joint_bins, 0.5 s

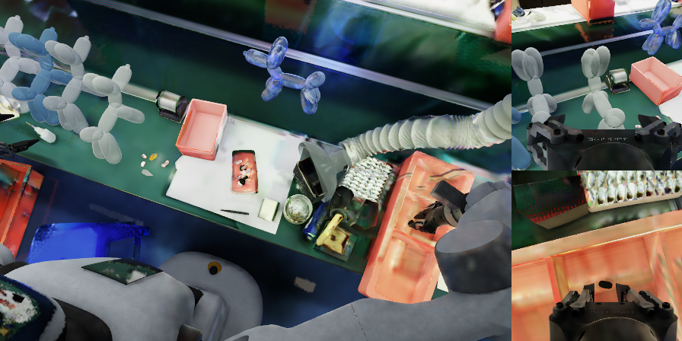R joints -134 -46 25 59 69 15 -48, 451 -594 44, 3 10 -99, 94 -35 0, 30. L joints 143 -54 -113 -122 -51 34 51, 296 463 275, 75 -29 -60, -37 -93 -2, 102. Camera 144 -198 966, 31 11 -94, 33 -95 0

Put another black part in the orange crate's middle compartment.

160 126 117 142 125 123 116 79 128 128 128 128 128 128 128 255
